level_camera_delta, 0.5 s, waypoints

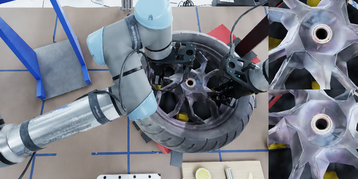R 301 582 194, -19 98 8, 36 -1 93, 29. L 106 580 255, 20 98 -5, -24 0 -97, 29. Camera 794, 1 94 33, 100 -1 0

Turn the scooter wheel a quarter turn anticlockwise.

R499507500500500500499 L501510498500500500499
